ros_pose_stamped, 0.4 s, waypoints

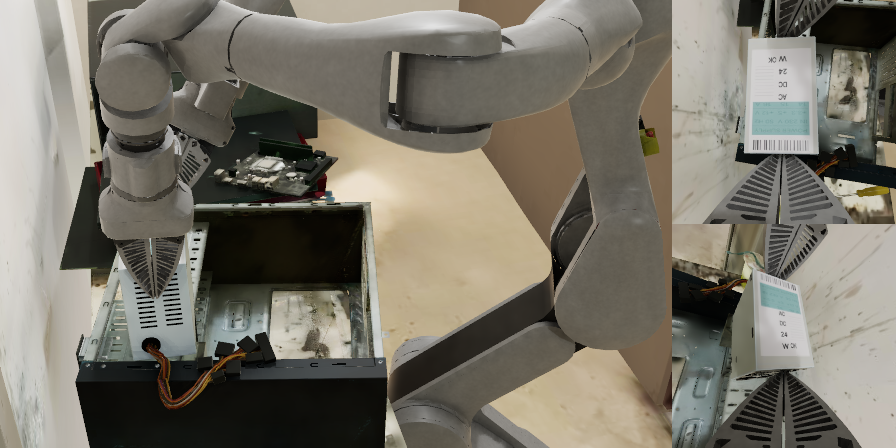R 405 161 295, 35 55 -76, 85 16 51, 0. L 354 319 289, 11 -17 -98, -94 -33 -5, 0. Base. Camera -5 1151 978, 13 -82 -56, -99 -16 0
right_pose: {position: {x: 0.4047, y: 0.1613, z: 0.2952}, orientation: {x: -0.547, y: -0.762, z: -0.346, w: 0.019}}
right_gripper: {position: 0.0000}
left_pose: {position: {x: 0.3540, y: 0.3186, z: 0.2892}, orientation: {x: 0.811, y: -0.577, z: 0.092, w: 0.037}}
left_gripper: {position: 0.0000}
base: {forward: 0.0000, left: 0.0000, turn_left: 0.000}

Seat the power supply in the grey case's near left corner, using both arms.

right_pose: {position: {x: 0.4021, y: 0.1650, z: 0.2852}, orientation: {x: -0.547, y: -0.762, z: -0.347, w: 0.018}}
left_pose: {position: {x: 0.3544, y: 0.3167, z: 0.2872}, orientation: {x: 0.804, y: -0.586, z: 0.093, w: 0.041}}
base: {forward: 0.0000, left: 0.0001, turn_left: 0.000}
